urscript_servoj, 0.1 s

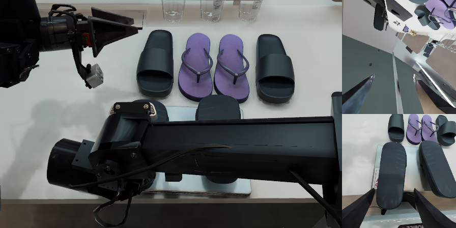R joints 76 115 97 -67 42 76, 201 61 136, 64 -8 -77, -5 -100 7, 87. L joints -9 92 61 28 71 157, 374 83 296, 17 -98 -1, 87 16 -46, 87. Camera -119 12 674, 62 -1 -79, 0 -100 1
servoj([1.3307, 2.0034, 1.6960, -1.1721, 0.7309, 1.3308]) # right
rq_move(3) # right
servoj([-0.1657, 1.5992, 1.0726, 0.4809, 1.2458, 2.7380]) # left
rq_move(2) # left

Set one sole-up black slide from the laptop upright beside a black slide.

servoj([1.3314, 2.0227, 1.7240, -1.1724, 0.7539, 1.4073]) # right
rq_move(1) # right
rq_move(1) # left
